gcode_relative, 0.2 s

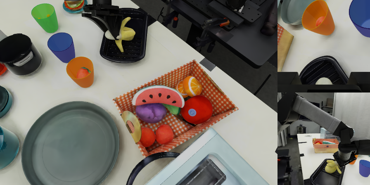R 448 -165 60, 48 50 -72, 16 -86 -49, 28. Camera 698 233 556, -31 -34 -89, -75 66 1

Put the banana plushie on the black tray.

G91 G1 X0.0 Y-0.1 Z-1.7 A0.4 B0.1 C0.1 S16.6
